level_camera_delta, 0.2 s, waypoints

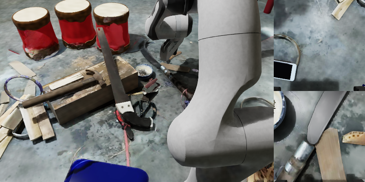R 157 645 910, 2 100 0, 51 -1 86, 66. L -502 430 206, 2 100 -5, 85 1 52, 78. Camera 729, -1 69 72, 100 2 0

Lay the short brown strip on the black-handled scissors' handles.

R519508504500489501502
